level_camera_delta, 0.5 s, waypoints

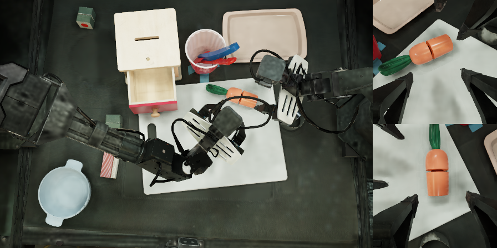R 183 785 233, -50 85 16, 31 0 95, 62. L 106 796 184, 53 55 64, 75 5 -66, 61. Camera 864, 0 98 20, 100 0 0

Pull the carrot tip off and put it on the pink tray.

R496501497500499500500 L504486494499500496500
